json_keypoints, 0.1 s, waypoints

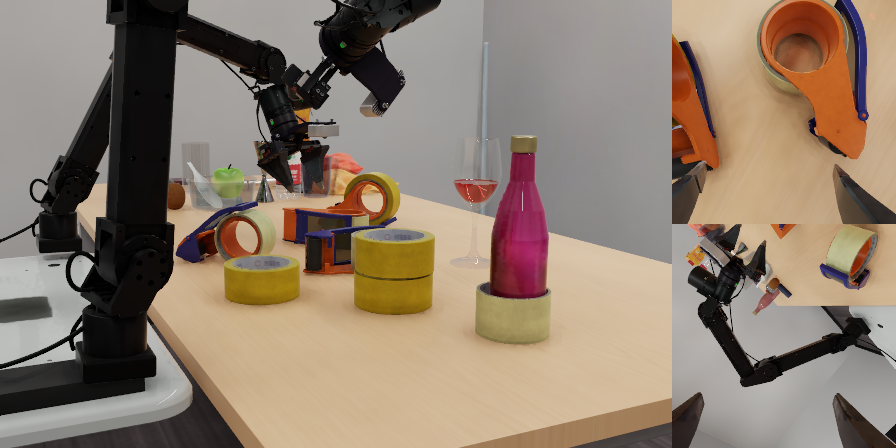R 305 -75 302, -5 93 -37, -70 -30 -65, 87. L 445 295 98, 21 -40 -89, -87 -50 2, 85. Camera -103 -1048 288, 41 89 -18, 91 -42 0
{"right": {"points": [311.3, -186.1, 346.8, 343.1, -59.0, 336.6, 267.9, -90.8, 267.4]}, "left": {"points": [419.8, 342.8, 205.2, 399.3, 268.4, 99.3, 490.7, 320.7, 97.2]}}

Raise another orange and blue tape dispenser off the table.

{"right": {"points": [311.0, -186.6, 347.3, 343.1, -59.5, 337.2, 267.6, -91.5, 267.5]}, "left": {"points": [408.8, 324.7, 213.1, 379.2, 260.0, 103.0, 473.2, 308.4, 100.1]}}
